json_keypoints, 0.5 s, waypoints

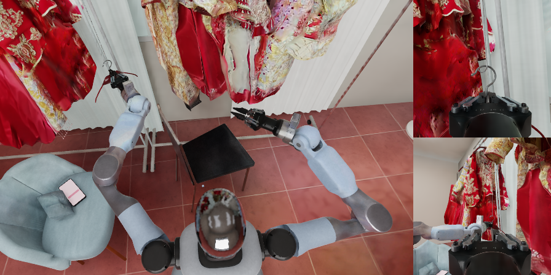R 471 -112 1132, 46 88 11, 88 -47 0, 22. L 867 460 1058, 83 55 6, 56 -83 -7, 7. Camera -161 35 1872, 57 -3 -82, -8 -100 -2
{"right": {"points": [414.8, -217.5, 1118.7, 452.1, -102.3, 1131.6, 489.0, -121.8, 1131.5]}, "left": {"points": [766.9, 393.7, 1050.9, 874.0, 449.2, 1056.8, 859.1, 471.3, 1058.8]}}

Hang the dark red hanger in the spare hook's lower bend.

{"right": {"points": [414.8, -217.5, 1118.2, 452.3, -102.4, 1131.3, 489.4, -122.1, 1131.2]}, "left": {"points": [771.0, 389.3, 1041.3, 876.0, 448.0, 1047.3, 864.8, 464.5, 1048.9]}}
